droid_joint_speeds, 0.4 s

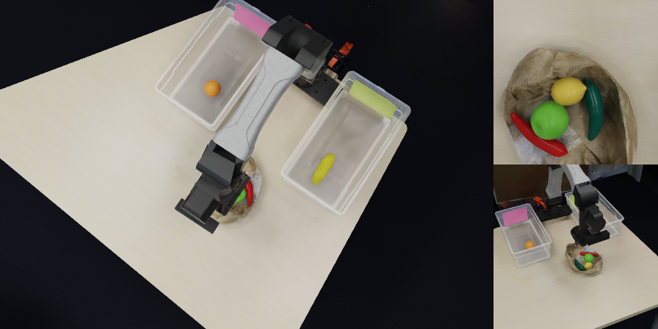R joints 4 109 87 -63 2 -1, 333 18 125, 10 -2 -99, 9 -100 3, 41. Camera 421 134 1092, -13 -10 -99, -61 79 0

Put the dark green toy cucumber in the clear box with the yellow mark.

[-0.06, 0.15, 0.13, -0.02, -0.01, -0.08, 0.44]
